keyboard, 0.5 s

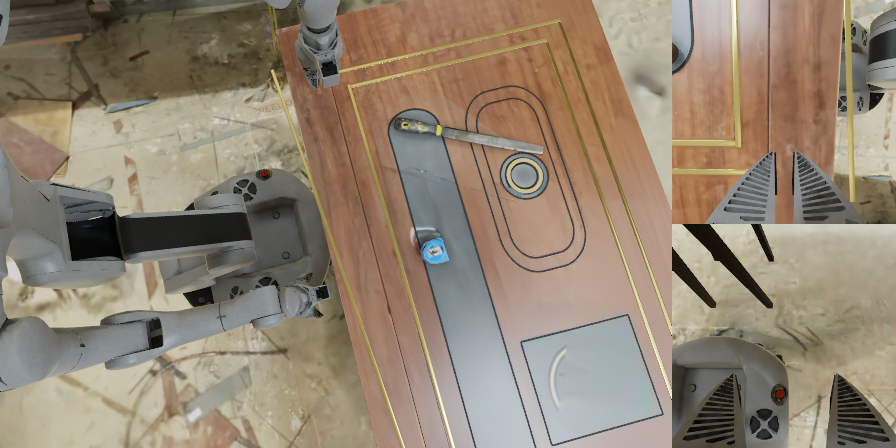R -66 1270 -24, 21 98 5, 25 0 -97, 119. L -37 957 512, -1 100 1, -96 -1 -27, 22. Base. Camera 1003, 0 99 15, 100 0 0

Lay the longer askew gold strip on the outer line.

L> a60 r1 w12 q2 z2
